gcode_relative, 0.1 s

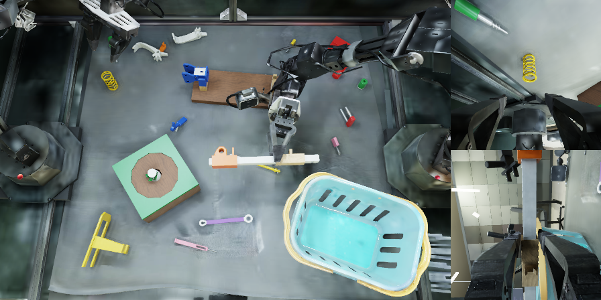R -24 -93 145, -97 26 -1, 1 0 -100, 18. L 250 309 116, -42 28 -86, -57 -82 1, 50. Camera -248 -5 862, 32 2 -95, 2 -100 -2

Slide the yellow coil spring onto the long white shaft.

T1 G91 G1 X0.0 Y0.0 Z0.0 A0.0 B0.0 C0.0 S0.0
T2 G91 G1 X-1.5 Y1.1 Z-4.1 A0.0 B0.0 C0.0 S49.2
